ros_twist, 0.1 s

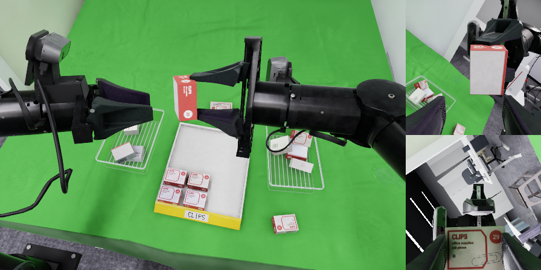R 253 5 391, 11 98 -14, -51 -7 -86, 46. L 233 79 385, 34 -93 -15, -78 -37 50, 48. Camera 12 -38 689, 51 8 -85, 15 -99 0

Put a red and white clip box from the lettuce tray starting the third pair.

right_twist: {linear: {x: -0.016, y: 0.038, z: -0.127}, angular: {x: -0.51, y: 0.13, z: 0.20}}
right_gripper: {position: 0.043}
left_twist: {linear: {x: 0.018, y: 0.010, z: -0.082}, angular: {x: 0.27, y: 0.26, z: 0.04}}
left_gripper: {position: 0.049}
